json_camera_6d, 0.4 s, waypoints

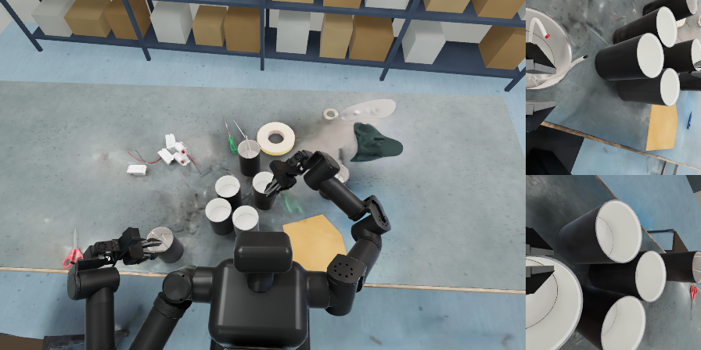R 26 72 1223, -62 64 45, -47 -76 44, 11. L -377 265 1084, 65 11 75, 39 80 -45, 29. Camera 1281, 0 -49 -87
{"right": {"position": [0.026, 0.072, 1.223], "rotation": [-0.629, -0.065, -0.774, -0.468, -0.764, 0.445], "gripper": 0.011}, "left": {"position": [-0.377, 0.265, 1.084], "rotation": [0.652, -0.584, -0.483, 0.388, 0.805, -0.449], "gripper": 0.029}}

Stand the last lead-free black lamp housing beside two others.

{"right": {"position": [-0.010, 0.106, 1.217], "rotation": [-0.559, 0.037, -0.828, -0.617, -0.686, 0.386], "gripper": 0.000}, "left": {"position": [-0.377, 0.265, 1.084], "rotation": [0.651, -0.585, -0.483, 0.388, 0.804, -0.450], "gripper": 0.029}}
